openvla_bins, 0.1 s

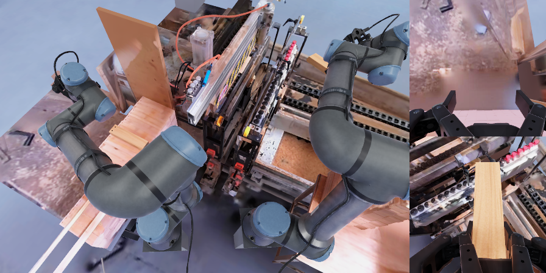R 553 -290 997, -23 8 97, 86 -45 24, 43. L -505 -111 978, -34 27 90, 48 -77 41, 87. Camera 1172, -2 -49 -87

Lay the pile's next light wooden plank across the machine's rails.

118 115 143 129 120 116 8 128 128 128 128 128 128 255
